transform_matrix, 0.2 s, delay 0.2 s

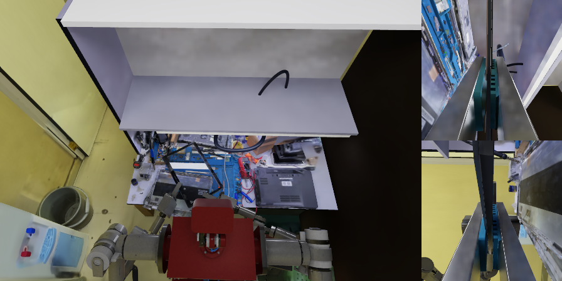R 288 44 128, 36 93 0, 1 0 -100, 4. L 340 185 129, 91 -40 1, -1 0 100, 4. Camera -91 -9 1328, 51 3 -86, 3 -100 -1
right matrix: 0.933 0.013 0.359 0.288 -0.359 -0.002 0.933 0.044 0.012 -1.000 0.003 0.128; gripper: 0.004
left matrix: 0.405 -0.011 0.914 0.340 0.914 0.000 -0.405 0.185 0.004 1.000 0.011 0.129; gripper: 0.004

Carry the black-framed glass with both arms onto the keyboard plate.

right matrix: 0.910 0.004 0.414 0.304 -0.414 0.004 0.910 0.047 0.002 -1.000 0.005 0.128; gripper: 0.000
left matrix: 0.411 -0.011 0.912 0.364 0.912 0.002 -0.411 0.184 0.003 1.000 0.011 0.129; gripper: 0.000
